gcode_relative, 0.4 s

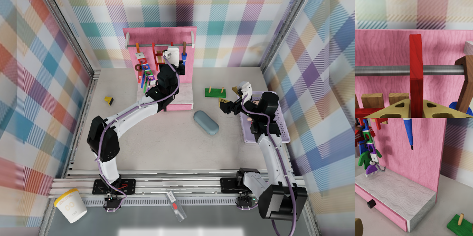R 324 -218 301, 76 63 -18, 64 -77 0, 81. L 470 17 398, 100 -2 6, -2 -100 3, 7. Camera -161 1 954, 50 0 -87, -1 -100 -1

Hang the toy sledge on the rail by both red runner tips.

T1 G91 G1 X0.0 Y0.0 Z0.0 A0.0 B0.0 C0.0 S82.2
T2 G91 G1 X10.3 Y0.0 Z-0.7 A-0.2 B-0.2 C0.6 S0.0
